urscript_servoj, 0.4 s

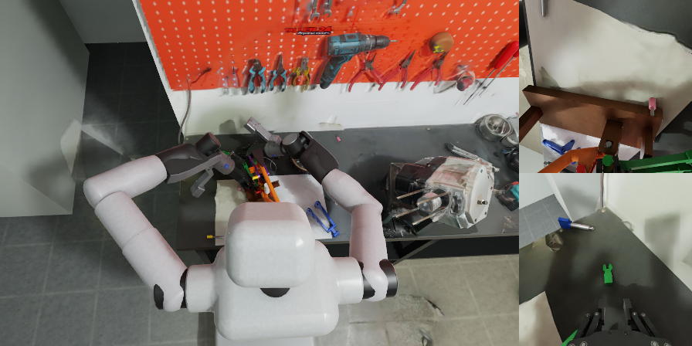R joints 54 18 -62 -62 43 34 28, 571 69 53, 32 71 -63, 85 -51 -15, 25. L joints -98 39 116 -91 99 -39 37, 392 38 104, -11 -56 -82, 90 28 -32, 14. Camera -117 42 1152, 47 -3 -88, -5 -100 1
servoj([0.9385, 0.3222, -1.0738, -1.0762, 0.7576, 0.5923, 0.4939]) # right
rq_move(164) # right
servoj([-1.7106, 0.6790, 2.0227, -1.5842, 1.7268, -0.6873, 0.6437]) # left
rq_move(205) # left

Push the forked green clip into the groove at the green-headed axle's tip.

servoj([0.9899, 0.2796, -1.1452, -1.0430, 0.6857, 0.5749, 0.5077]) # right
rq_move(255) # left
